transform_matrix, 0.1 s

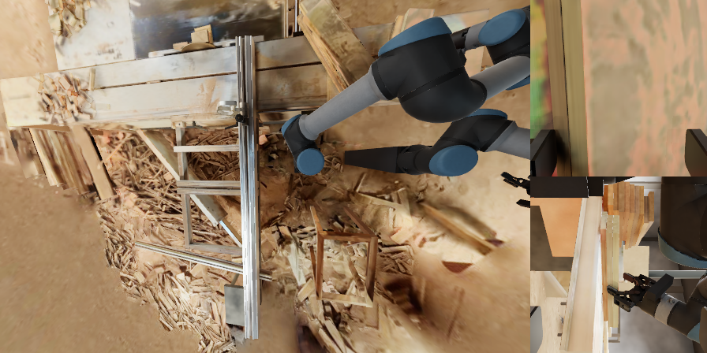R -71 -643 48, 57 82 0, 0 0 100, 85. L 469 -204 51, 12 62 -77, 16 76 63, 70. Camera 31 325 955, -13 18 -97, -1 -98 -18
right matrix: -0.820 -0.002 0.572 -0.071 0.572 -0.003 0.820 -0.643 0.000 1.000 0.004 0.048; gripper: 0.085
left matrix: -0.979 0.161 0.125 0.469 0.203 0.757 0.621 -0.204 0.005 0.633 -0.774 0.051; gripper: 0.070

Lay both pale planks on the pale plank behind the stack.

right matrix: -0.820 -0.003 0.572 -0.071 0.572 -0.003 0.820 -0.643 -0.001 1.000 0.004 0.048
left matrix: -0.979 0.160 0.125 0.473 0.203 0.772 0.602 -0.184 0.000 0.615 -0.789 0.056
